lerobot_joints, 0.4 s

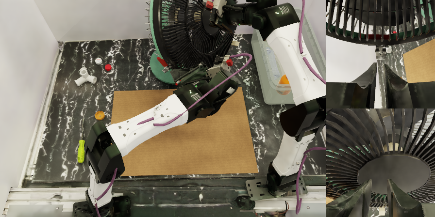R joints 12 105 122 -48 -31 -51, 469 -140 363, 62 65 -44, 77 -38 52, 22. L joints -65 109 105 -40 -70 22, 328 -4 292, 95 18 -24, -14 -46 -88, 8. Camera -171 63 942, 50 -1 -86, -11 -99 -5
{"right_j1.pos": 11.9, "right_j2.pos": 104.9, "right_j3.pos": 122.4, "right_j4.pos": -48.2, "right_j5.pos": -31.1, "right_j6.pos": -51.4, "right_grip.pos": 26, "left_j1.pos": -65.2, "left_j2.pos": 109.1, "left_j3.pos": 104.7, "left_j4.pos": -40.4, "left_j5.pos": -69.7, "left_j6.pos": 21.6, "left_grip.pos": 9}

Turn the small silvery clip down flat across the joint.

{"right_j1.pos": 11.9, "right_j2.pos": 104.9, "right_j3.pos": 122.4, "right_j4.pos": -48.2, "right_j5.pos": -31.1, "right_j6.pos": -51.4, "right_grip.pos": 27, "left_j1.pos": -62.2, "left_j2.pos": 106.2, "left_j3.pos": 96.7, "left_j4.pos": -30.8, "left_j5.pos": -67.1, "left_j6.pos": 26.9, "left_grip.pos": 9}
